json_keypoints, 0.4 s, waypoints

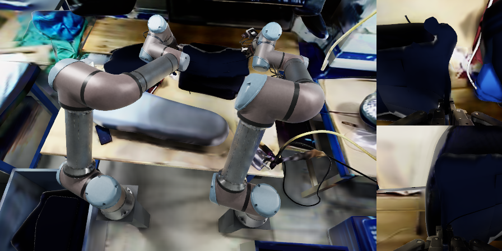R 786 -319 207, 50 6 -86, 2 100 8, 9. L 786 93 211, 47 -20 -86, 27 96 -8, 9. Camera -182 -9 1041, 51 1 -86, 5 -100 2
{"right": {"points": [726.0, -325.8, 311.1, 785.8, -333.6, 206.3, 786.4, -304.6, 208.5]}, "left": {"points": [729.8, 117.3, 314.5, 790.0, 107.1, 210.2, 782.3, 79.6, 212.3]}}

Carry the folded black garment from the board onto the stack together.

{"right": {"points": [776.0, -365.9, 242.6, 835.8, -370.1, 138.2, 836.5, -350.1, 139.7]}, "left": {"points": [782.3, 87.2, 247.1, 840.8, 72.8, 142.8, 835.3, 53.7, 144.3]}}
